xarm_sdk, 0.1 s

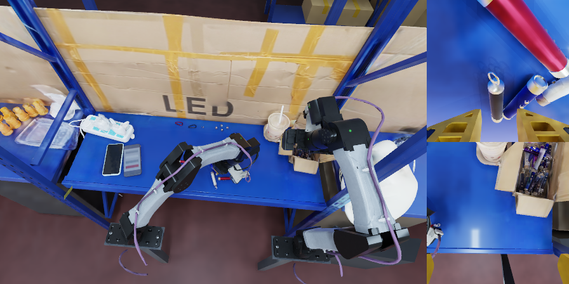R 273 -253 313, 44 1 -90, 0 -100 -1, 93. L 311 7 34, 21 31 -93, -80 61 3, 23. Camera -158 23 967, 53 2 -85, 7 -100 2
right.set_servo_cartesian([273.4, -253.2, 313.2, -179.3, -26.3, -0.5])
right.set_gripper_position(850)
left.set_servo_cartesian([311.2, 7.0, 33.5, 178.4, 21.8, -127.9])
left.set_gripper_position(212)

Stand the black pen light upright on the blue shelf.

right.set_servo_cartesian([273.3, -253.2, 313.3, -179.3, -26.3, -0.5])
left.set_servo_cartesian([316.2, 0.0, 15.4, 180.9, 21.2, -126.9])
left.set_gripper_position(206)
